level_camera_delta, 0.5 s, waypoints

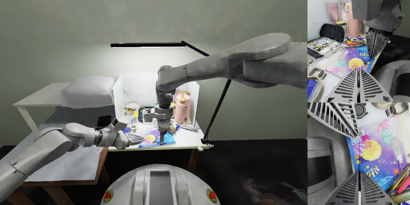R 41 543 490, -2 100 0, 10 0 100, 2. L -71 519 485, 67 57 48, 58 0 -82, 3. Base. Camera 567, 0 51 86, 100 1 0

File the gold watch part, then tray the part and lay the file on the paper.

R497491493501525504498 L500500500500500500497 B500500500
